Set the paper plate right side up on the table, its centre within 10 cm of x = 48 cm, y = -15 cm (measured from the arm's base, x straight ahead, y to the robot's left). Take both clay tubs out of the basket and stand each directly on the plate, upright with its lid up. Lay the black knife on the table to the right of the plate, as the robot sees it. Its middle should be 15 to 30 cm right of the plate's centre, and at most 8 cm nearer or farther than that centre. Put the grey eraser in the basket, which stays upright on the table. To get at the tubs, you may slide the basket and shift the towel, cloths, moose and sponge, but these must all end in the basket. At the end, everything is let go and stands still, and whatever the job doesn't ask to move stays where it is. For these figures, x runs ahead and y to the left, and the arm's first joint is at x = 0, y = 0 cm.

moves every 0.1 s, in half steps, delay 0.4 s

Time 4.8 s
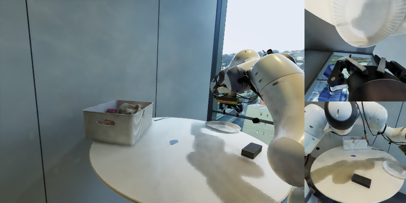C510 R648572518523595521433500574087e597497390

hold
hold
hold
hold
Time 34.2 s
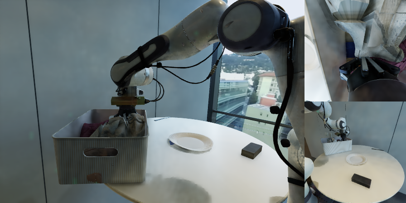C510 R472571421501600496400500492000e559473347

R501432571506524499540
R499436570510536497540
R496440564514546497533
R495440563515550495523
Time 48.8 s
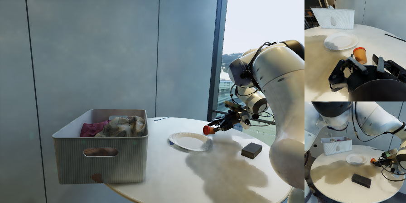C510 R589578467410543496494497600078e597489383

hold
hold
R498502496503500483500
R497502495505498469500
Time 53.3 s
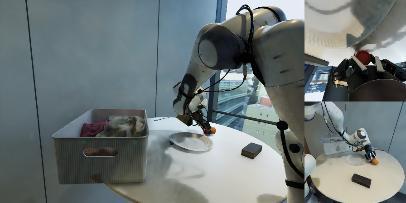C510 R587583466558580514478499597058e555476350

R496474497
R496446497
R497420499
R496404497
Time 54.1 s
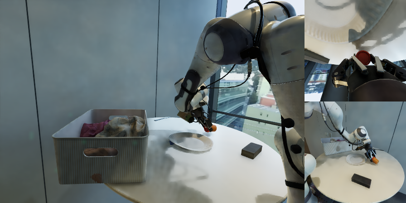C510 R588576465557581514476500597058e560473347

R496482502499502494490
R497482504501502493490
R496482504
R498486505
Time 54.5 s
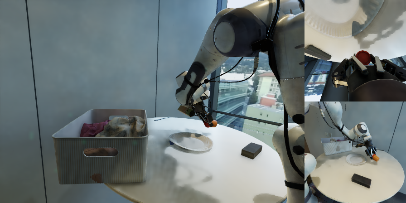C510 R588571465555583514476500597058e564471346

R501490506
R504496504
R504498504
R504502503
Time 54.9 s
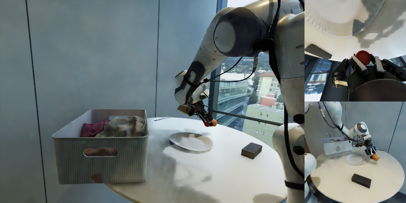C510 R587570465556582514476501597058e564470345

hold
hold
hold
hold
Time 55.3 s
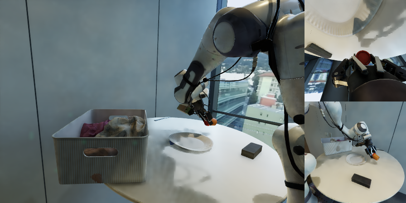C510 R587569465557581514476500597058e563471345

hold
hold
R493498495495498518490
R486496489491496531490
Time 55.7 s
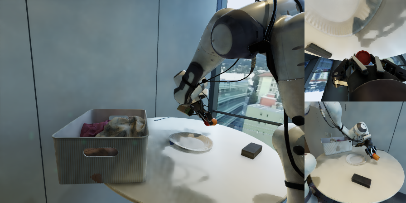C510 R587569465558580514477500597058e563471345

R480494483485496546490
R473494478481494556490
R472492474479492562490
R465490470480490563490
R458492469480490563490
R454490469480490563490
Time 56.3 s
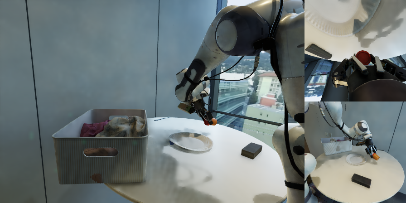C510 R587568465549587511477501597058e568469345

R454490469479490562490
R455488473481488561490
R456488475482488558490
R457488477484490557490
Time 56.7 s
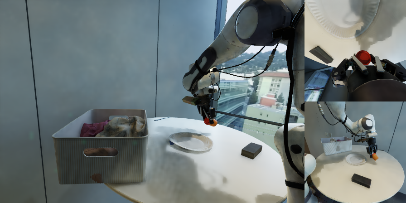C510 R585568462524597504475503597058e579466346

R453486472485490556490
R448486468485490556490
R440486456486492554490
R432488449487492555490
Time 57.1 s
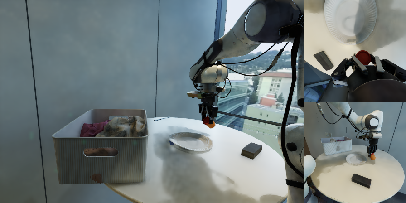C510 R581567458498600494471505595058e585465346

R425490443487492555490
R422494438486492558490
R423496435486494558490
R425498434486496558490
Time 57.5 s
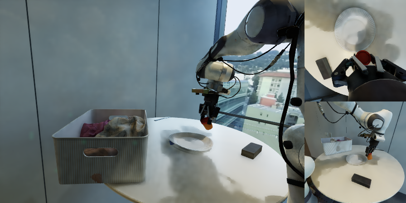C510 R575566452475596486467505594058e587465347

R432508440489496555490
R441516449489496550490
R458516465494498537490
R474528484498500523490
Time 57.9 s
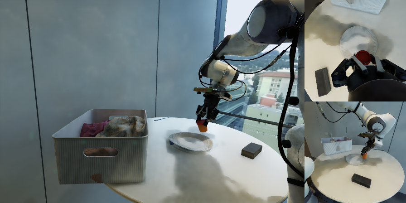C510 R565566443453585476462505593058e588465348

R482534495500502513490
R484536499501502511490
R487534500502502508490
R489530501501502506490
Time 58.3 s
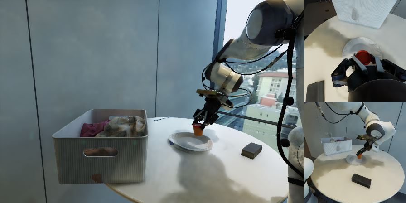C510 R559568436439574471460502591058e587465349

R490526503501504506490
R491524504504504507490
R494524505504504507490
R495524507504504507490
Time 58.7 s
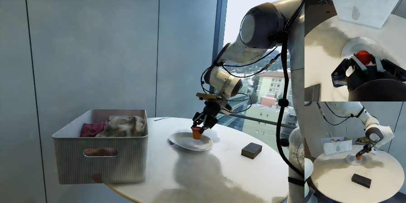C510 R558572435438573470459502591058e585466351

R495520507504506507522
R493516508503506505522
R493512508503504505522
R493508508504504507515
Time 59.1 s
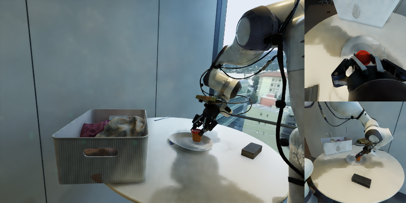C510 R558575435438572470458502591058e583467352

R493508508503504505505
R495508509503504505500
R496510506502504504500
R499510503
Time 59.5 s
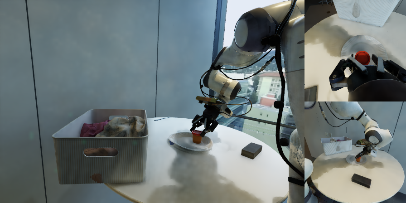C510 R558576435437572470459502591080e582468353

R498508501
R498504501
hold
hold
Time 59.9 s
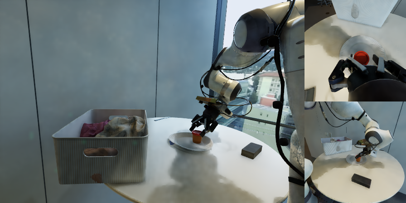C510 R557576436435571471460501592079e582468353

hold
hold
hold
hold
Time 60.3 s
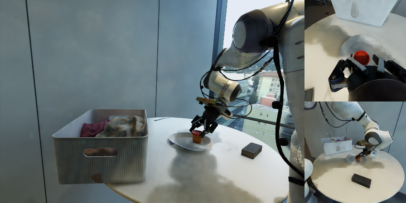C510 R557577436435571472460501592079e582468353

R523462511
R547426523
R531404523510488493500
R510392511515476486500
R471392496521468479500
R443396488523466475500
R431402487527466473500
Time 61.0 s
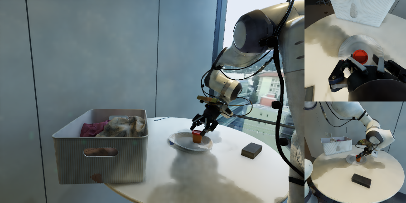C510 R560573439436572474460498592079e584467352

R429406486527466473500
R431414487528466475500
R436420492528468475500
R436434496527470473460
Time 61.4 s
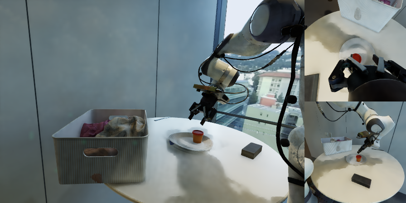C510 R554559440448581473444492583079e591464346

R433446500527470473460
R452464502522478476460
R447476506518482478460
R444484510518482478460
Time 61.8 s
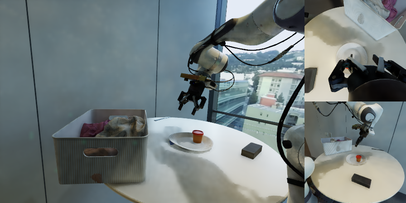C510 R541546439461590478429487569076e597462340

R433486513520482477466
R452492515514486480477
R444500519515488477487
R441508525515486477500
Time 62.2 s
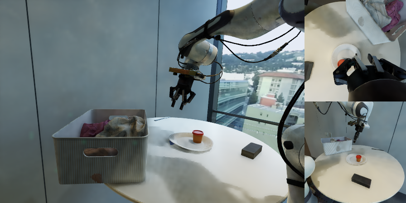C510 R530541438470594483420485558035e595462339

R428510526519484475500
R445510525515488477500
R443510524517486476500
R440510527517486476500
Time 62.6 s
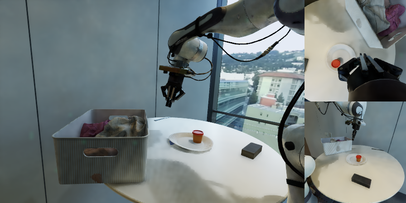C510 R519540438476596488415485550011e590463340

R427508529520484477500
R444508526516486479500
R440510527518484478500
R436510529520484477500
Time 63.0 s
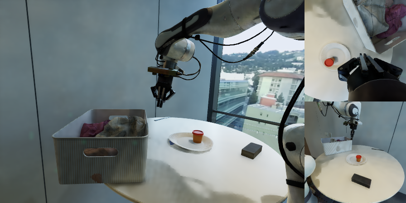C510 R508541439483598493410487542011e582464341

R430508530520482477500
R444506526516484479500
R451508527516486479500
R460506527514486480500
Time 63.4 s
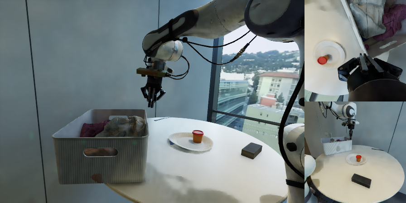C510 R496541440488599500407489534011e573466342

R466504526514486482500
R470504521512488483500
R478504520512490483500
R484502517510492484500
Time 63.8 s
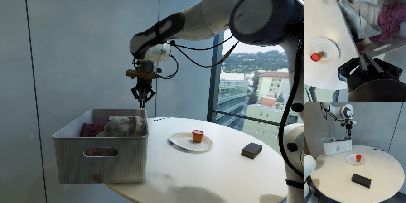C510 R486542441493600505404492527011e566469343

R487502515508492485500
R489502514508492485500
R491502513508492485500
R491504513508492485500
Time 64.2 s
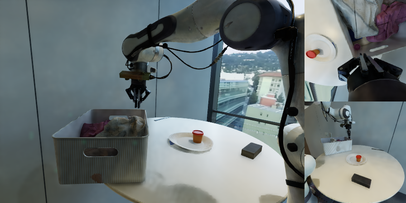C510 R481543443496599509403494523011e561471344

R496504511506494486500
R501504511505496487500
R507502510505496487500
R511502508503498487500
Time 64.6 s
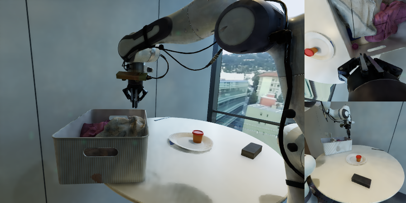C510 R478543443497599511402494520011e558473344

R512502507503498487500
R512502507503498487500
R510502506502498490500
R507502505501498493500
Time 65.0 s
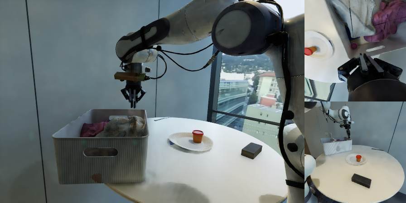C510 R476543444497599512402495520011e557473345

R504500504
R504500504
R504498503
hold
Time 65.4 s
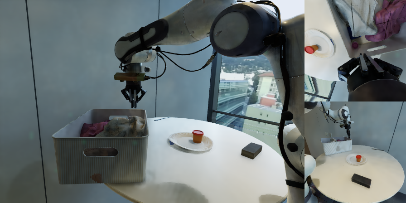C510 R477543444501599513402499519011e556474345

hold
hold
hold
hold
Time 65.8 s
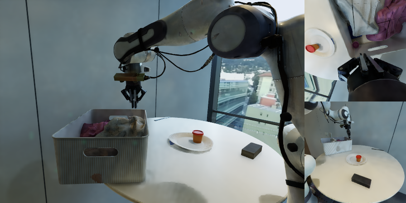C510 R478543445503599514402500518011e555475345

R489528487504494500500
R480554478511490499500
R473570473513488500500
R474586470513488500500
R479592470510490502500
R487576478508494503500
R493580486504498504500
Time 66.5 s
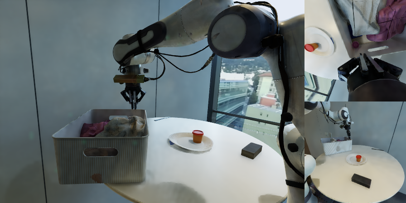C510 R476547444504598517401501514011e555475344

R495584494504502504500
R496568497503504505500
R496572496504506504500
R495576494505510506500
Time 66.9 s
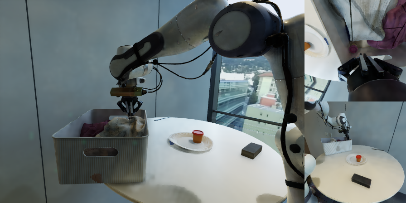C510 R474560442504598521400502508011e553475343

R497560486511524504500
R503544479514538502500
R504526471520546499500
R506514468521550498500
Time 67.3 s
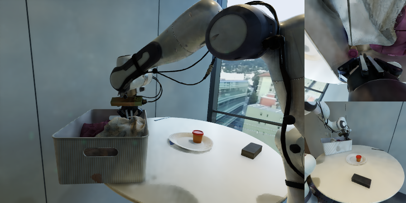C510 R474570442505597522400503509011e551476342

R512510474522552496534
R518510478522552496534
R522510485521554494531
R523510488521554494521
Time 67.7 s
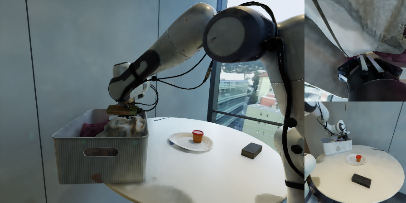C510 R475575439511595528404503528011e549477340

R521508494520550495512
R520506499518544496500
R517508507514532497500
R518512514510520497500
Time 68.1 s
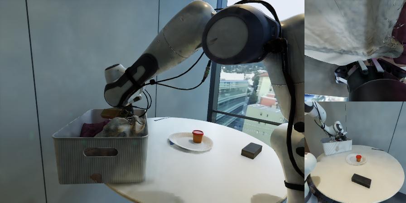C510 R478576437522592533414503551043e546478337

R516514514506512499500
R515514513506508499500
R513514513504506500500
R513514513504506500500
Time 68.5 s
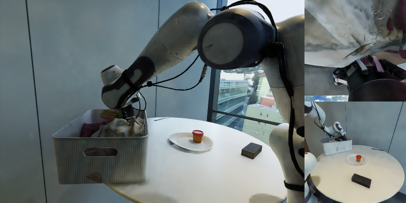C510 R481575438529589534423501564046e544480336

R512514510503506501500
R508512507
R504512504503504501460
R502512504503504501460
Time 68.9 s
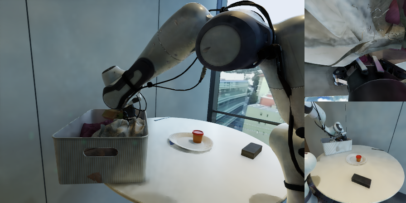C510 R483575440531589534424501565046e543480336

R501512502503504501460
R501512502503504501460
R501512502503504501460
R501512502
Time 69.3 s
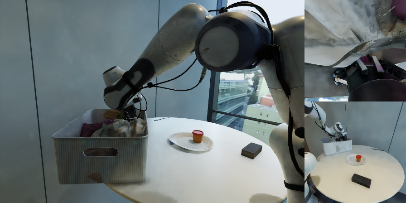C510 R483575441531589534424501565043e543480336

R501512502
R501512502
R501512502
R499504498
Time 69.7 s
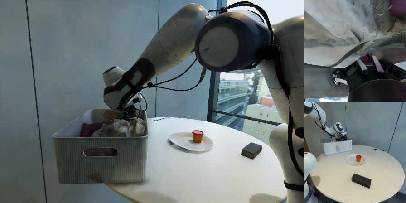C510 R483575441531589535425500566043e543480336

R498494496
R495476494
R493456490
R489434487
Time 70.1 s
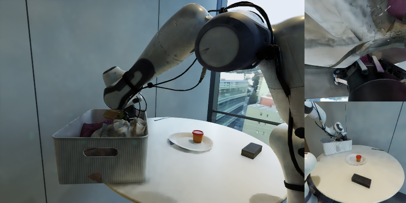C510 R483575441531588535425500567043e543480336

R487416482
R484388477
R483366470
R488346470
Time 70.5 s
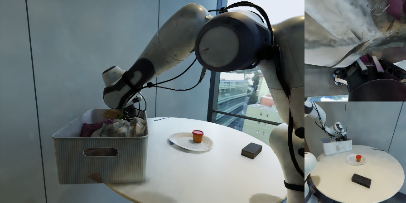C510 R483573441532588535426500567043e544480336

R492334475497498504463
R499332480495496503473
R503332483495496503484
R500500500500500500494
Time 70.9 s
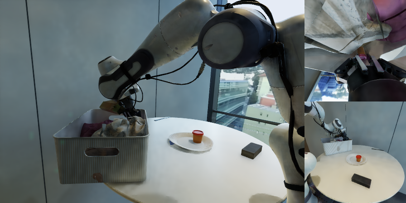C510 R480559439533587536426500567026e545479336

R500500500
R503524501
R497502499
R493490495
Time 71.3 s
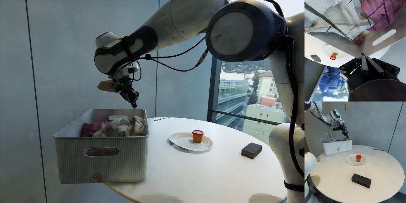C510 R479538438531588536427497568000e548477335

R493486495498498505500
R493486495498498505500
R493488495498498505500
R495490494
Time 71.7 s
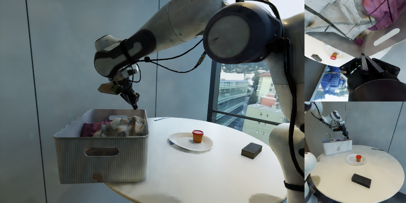C510 R481543439535587536428500569000e547477336

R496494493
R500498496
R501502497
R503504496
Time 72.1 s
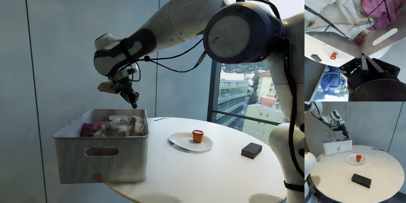C510 R480542439533587537428498569000e548477336

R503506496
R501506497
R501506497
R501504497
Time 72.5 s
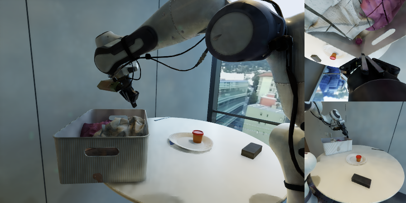C510 R479541439532587537427498569000e548476336

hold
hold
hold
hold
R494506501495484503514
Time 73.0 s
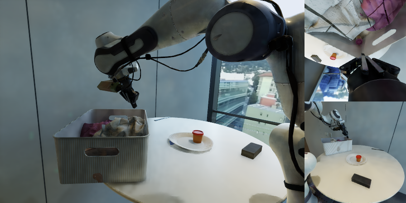C510 R480541438532587536427498569000e548476336

R488514504487470506512
R487520504484458508509
R488522504479454508500
R489524501476452510500
R487524500476450510500
